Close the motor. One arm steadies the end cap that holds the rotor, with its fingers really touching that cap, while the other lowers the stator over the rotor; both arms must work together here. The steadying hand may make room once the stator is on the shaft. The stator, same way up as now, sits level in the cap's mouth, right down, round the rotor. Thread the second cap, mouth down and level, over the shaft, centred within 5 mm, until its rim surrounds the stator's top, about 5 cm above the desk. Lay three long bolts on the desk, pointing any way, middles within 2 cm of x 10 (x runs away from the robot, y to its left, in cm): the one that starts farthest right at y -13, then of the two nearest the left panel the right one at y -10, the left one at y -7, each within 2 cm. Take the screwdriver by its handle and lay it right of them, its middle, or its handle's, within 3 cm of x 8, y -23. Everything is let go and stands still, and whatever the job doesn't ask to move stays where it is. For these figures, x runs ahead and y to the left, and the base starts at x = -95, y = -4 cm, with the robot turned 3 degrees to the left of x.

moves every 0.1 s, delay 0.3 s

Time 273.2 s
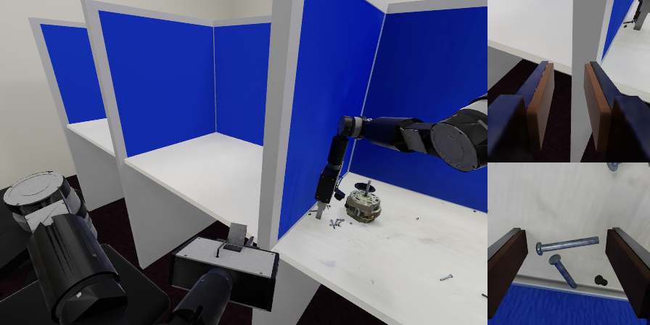C525 R567619406495600503451500413046e577524322 L503585340523540589597501475017e422555327 E500524

hold
R500501500500500500485
R500501500500500500485
R501500500500500500494
R501500500
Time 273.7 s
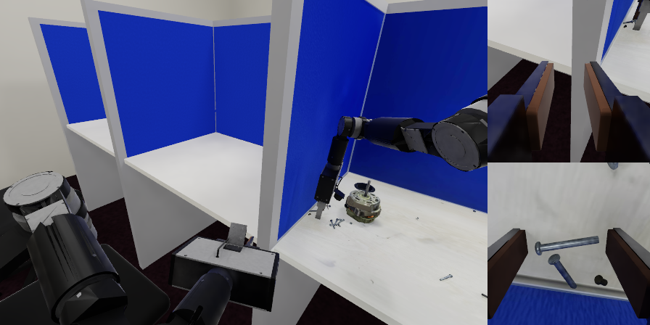C525 R566619406494600503451500413038e577524322 L503585340523540589597501475017e421555327 E500524

hold
hold
R500500500500500500506
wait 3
R501493499
R503487498
R508485492
R512484486
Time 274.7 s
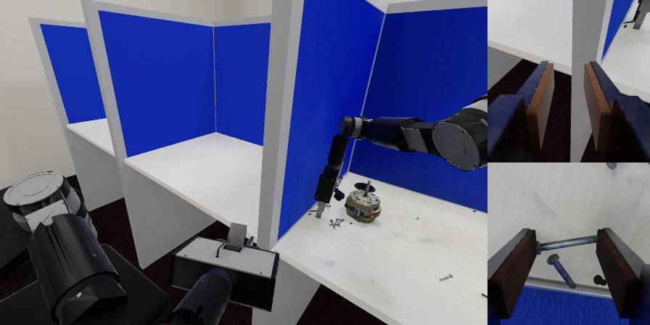C525 R567618406495600503451500413035e578522321 L503585340523540589597501475017e421555327 E500524

R518490475
R524497466
R527498461e509465475
R530499460e514466476
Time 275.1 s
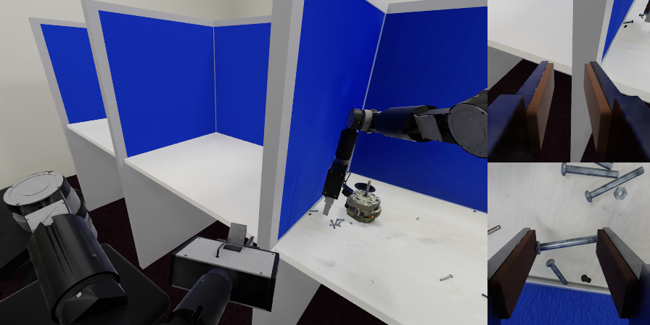C525 R573613399495600504451500413035e579514316 L503585340523540589597501475017e421555327 E500524

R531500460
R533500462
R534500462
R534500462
